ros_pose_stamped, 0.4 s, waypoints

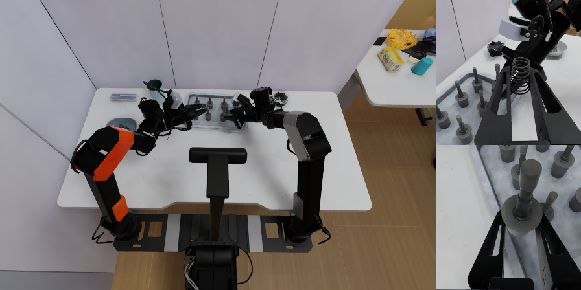R 425 -55 93, 35 79 -50, 91 -41 -1, 25. L 353 34 227, 41 -91 -1, -91 -41 0, 17. Camera -163 -8 873, 49 -1 -87, 1 -100 2
right_pose: {position: {x: 0.4248, y: -0.0553, z: 0.0930}, orientation: {x: -0.730, y: -0.469, z: -0.417, w: 0.272}}
right_gripper: {position: 0.0254}
left_pose: {position: {x: 0.3534, y: 0.0343, z: 0.2273}, orientation: {x: 0.597, y: -0.385, z: 0.590, w: 0.384}}
left_gripper: {position: 0.0167}

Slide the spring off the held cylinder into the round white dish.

right_pose: {position: {x: 0.4549, y: -0.1004, z: 0.0537}, orientation: {x: -0.734, y: -0.466, z: -0.418, w: 0.263}}
right_gripper: {position: 0.0143}
left_pose: {position: {x: 0.3526, y: 0.0410, z: 0.2245}, orientation: {x: 0.599, y: -0.381, z: 0.591, w: 0.383}}
left_gripper: {position: 0.0030}
